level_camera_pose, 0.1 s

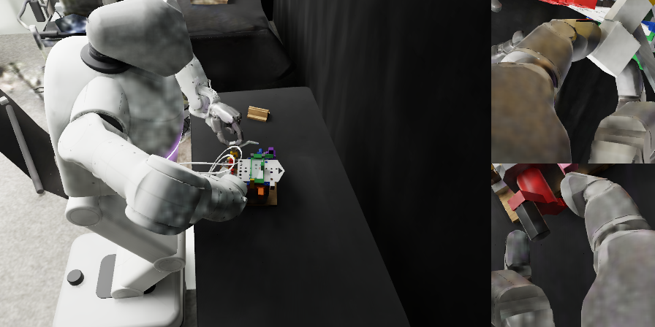R -62 893 712, 28 42 86, 87 -49 -3, 38, tips -49 -72 199, -46 -118 199, -24 -78 97, -5 -82 91, 16 -87 80. L -45 910 955, 21 67 -71, 96 -28 1, 19, tips -43 80 195, -43 108 195, -25 77 99, -5 79 94, 14 83 85. Camera 1058, 0 73 69, 100 0 0
R484723428528542586587451497038t500500500i500500500m500500500r500500500l500500500 L489727489521567429596472501019t500500500i500500500m500500500r500500500l500500500

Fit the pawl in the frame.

R484723428527543586587451497040i500501500 L488728488521567429596472501000
